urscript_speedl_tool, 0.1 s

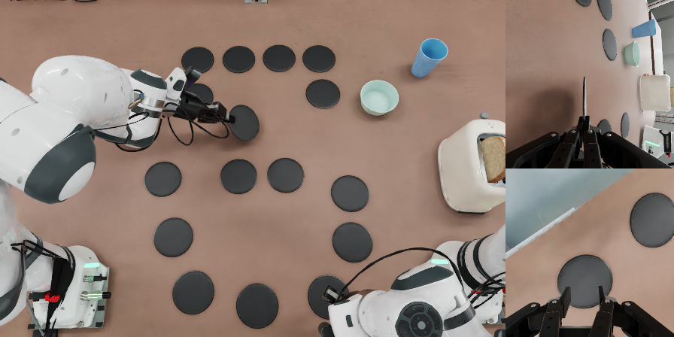R 195 950 6, -17 98 10, -83 -19 53, 42. L -81 947 521, 83 56 0, 56 -82 -15, 4. Camera 1032, -1 93 36, 100 2 0

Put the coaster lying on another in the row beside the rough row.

speedl(in_tool([0.000, 0.000, 0.000, 0.00, 0.00, 0.00]), a=5) # right
rq_move(134) # right
speedl(in_tool([-0.009, -0.007, 0.005, 0.00, 0.00, 0.00]), a=5) # left
rq_move(255) # left
